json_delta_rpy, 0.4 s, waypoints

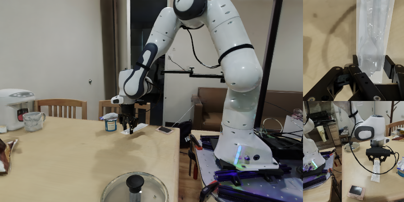R 502 -177 48, 0 -1 -100, -89 46 -1, 45. Camera 252 618 420, 14 -96 -23, -99 -15 2

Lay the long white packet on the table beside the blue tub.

{"arm": {"position": {"x": 44.3, "y": -19.7, "z": -7.8}, "rotation": {"roll": 1.0, "pitch": 0.2, "yaw": 23.2}, "grip": 0.05}}
